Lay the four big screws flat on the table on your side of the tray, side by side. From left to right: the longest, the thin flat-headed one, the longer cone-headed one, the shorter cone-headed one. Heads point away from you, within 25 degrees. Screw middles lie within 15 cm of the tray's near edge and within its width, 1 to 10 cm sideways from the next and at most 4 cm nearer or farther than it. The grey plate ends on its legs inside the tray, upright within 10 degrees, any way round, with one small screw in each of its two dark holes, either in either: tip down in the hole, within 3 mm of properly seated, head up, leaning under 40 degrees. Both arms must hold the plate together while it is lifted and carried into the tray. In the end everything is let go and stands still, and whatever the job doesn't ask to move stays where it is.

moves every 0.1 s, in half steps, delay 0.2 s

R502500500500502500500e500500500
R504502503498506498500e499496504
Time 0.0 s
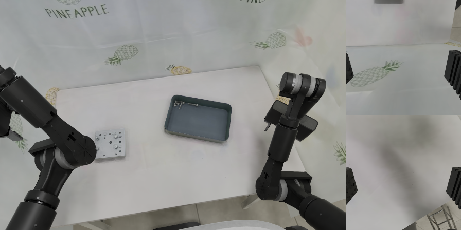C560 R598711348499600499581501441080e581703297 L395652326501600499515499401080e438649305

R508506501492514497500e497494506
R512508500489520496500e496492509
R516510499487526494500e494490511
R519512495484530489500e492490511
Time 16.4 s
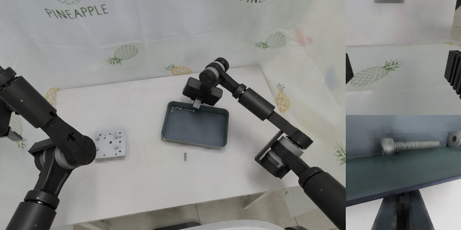C560 R522734396474596507407473525000e595679326 L395652326501600499515499401080e438649305

hold
R497500491
R495500481
R496502477
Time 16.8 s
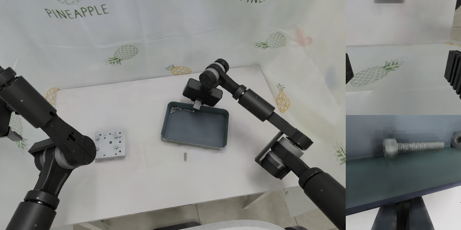C560 R522735395474596507407473524000e596680325 L395652326501600499515499401080e438649305

R496502479
R497502485
R497502491
R499492496
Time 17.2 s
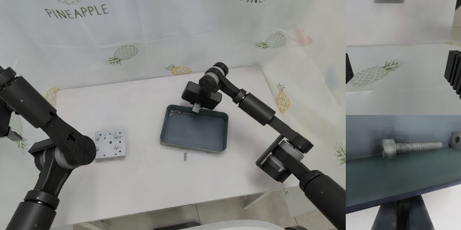C560 R521735391474596507407473524000e597682324 L395652326501600499515499401080e438649305

R500484498
R497482504507486497514
R495482507511470494512
R493480507516454489500
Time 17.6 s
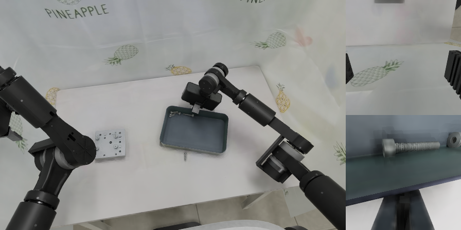C560 R521733390474596507406473520008e597682324 L395652326501600499515499401080e438649305

R492478509523442486500
R494480509523438486500
R494480509521438483500
R494480511519440483500
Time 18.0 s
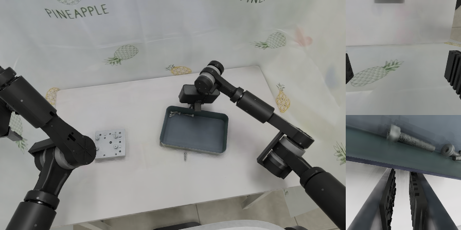C560 R519729391480597511405483475012e596678327 L395652326501600499515499401080e438649305

R492480509517438483500e486482508
R494480509518438481500e482484507
R491480506516440480500
R493480507513452484500
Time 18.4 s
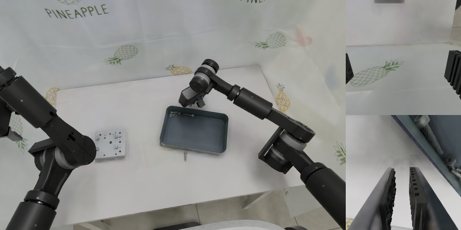C560 R518725394486598517427501431012e595673330 L395652326501600499515499401080e438649305

R495482507510462488500
R495488505506472491500
R497490506503482492500e484500497
R499494504503490496500e485508493
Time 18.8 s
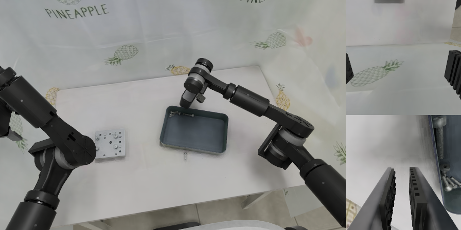C560 R517722395490597520453513413012e593670331 L395652326501600499515499401080e438649305

R494496499500496500500
hold
hold
hold
